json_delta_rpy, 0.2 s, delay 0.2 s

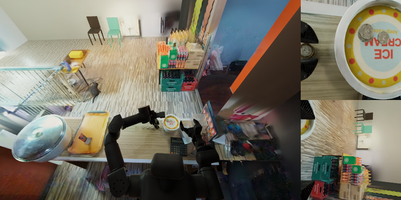R 478 -222 219, 96 14 -25, 15 -99 1, 105. L 507 23 53, 0 -35 -94, -100 1 0, 29. Camera -42 60 1149, 62 3 -78, 1 -100 -3

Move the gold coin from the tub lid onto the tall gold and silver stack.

{"left": {"position": {"x": 0.1, "y": 0.2, "z": -0.6}, "grip": 0.24}}
